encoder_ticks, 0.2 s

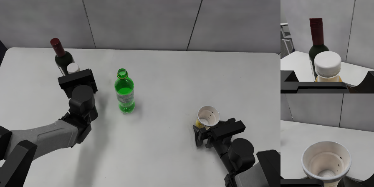R joints 9 104 8 81 -10 -3, 334 -226 17, 91 32 -24, 34 -94 0, 73. L joints -25 107 48 49 -47 -5, 466 231 104, 91 39 -11, 39 -92 -3, 49. Camera 50 -7 796, 46 2 -89, 3 -100 -1
2154,3230,2144,2972,1936,2018,73,1768,3263,2591,2611,1512,1989,49

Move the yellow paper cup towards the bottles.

2153,3230,2145,2973,1934,2017,73,1767,3210,2618,2544,1513,1985,41
